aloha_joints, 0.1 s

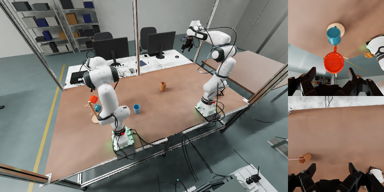R joints 0 -1 0 -90 0 94 2, 574 -532 492, 8 -1 -100, -3 -100 0, 89. L joints 2 0 -2 -119 29 83 35, 380 670 319, -53 45 -71, -65 -76 0, 89. Camera -558 478 1093, 66 -25 -71, -35 -94 0
[0.042, -0.008, -0.031, -2.085, 0.503, 1.457, 0.609, 1.00, -0.008, -0.012, -0.008, -1.576, 0.008, 1.644, 0.028, 1.00]

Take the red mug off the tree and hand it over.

[0.067, -0.049, -0.006, -2.196, 0.514, 1.542, 0.606, 1.00, -0.008, -0.012, -0.008, -1.576, 0.008, 1.644, 0.028, 1.00]
